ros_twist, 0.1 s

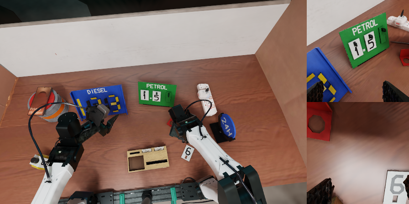R 252 -200 83, 17 -11 -98, -47 -88 2, 74. L 337 112 246, 67 -64 -37, -71 -70 -8, 58. Camera 49 -50 878, 45 -3 -89, -10 -99 -2

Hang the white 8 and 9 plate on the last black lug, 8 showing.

right_twist: {linear: {x: -0.089, y: -0.059, z: -0.022}, angular: {x: 0.13, y: 0.31, z: -0.19}}
right_gripper: {position: 0.075}
left_twist: {linear: {x: 0.000, y: 0.000, z: 0.000}, angular: {x: 0.00, y: 0.00, z: 0.00}}
left_gripper: {position: 0.058}
